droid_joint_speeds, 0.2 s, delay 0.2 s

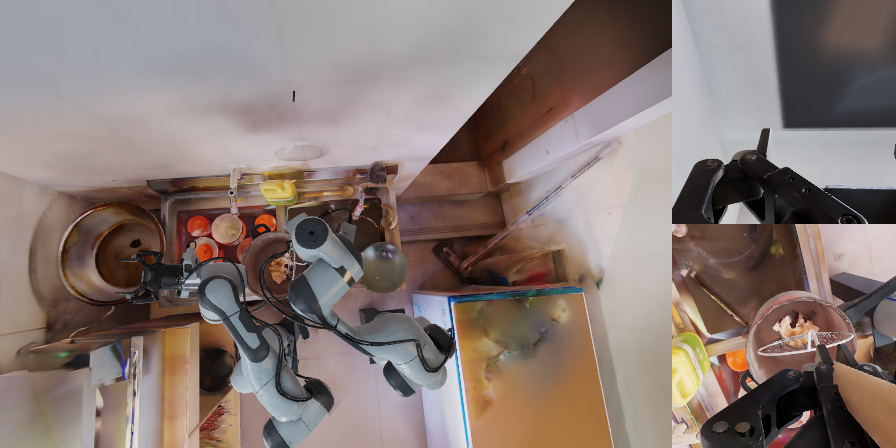R joints 21 -10 15 -80 7 69 -36, 332 22 596, -8 3 -100, -95 30 9, 11. L joints 47 -50 -22 -146 101 127 -111, 334 568 665, 11 95 28, -99 10 7, 87. Camera 267 -11 1568, 16 -5 -99, -11 -99 3

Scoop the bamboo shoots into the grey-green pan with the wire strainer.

[0.01, 0.01, 0.00, 0.00, 0.00, 0.01, -0.05, 1.00, 0.11, 0.08, 0.07, 0.03, 0.07, -0.09, -0.01, 0.00]
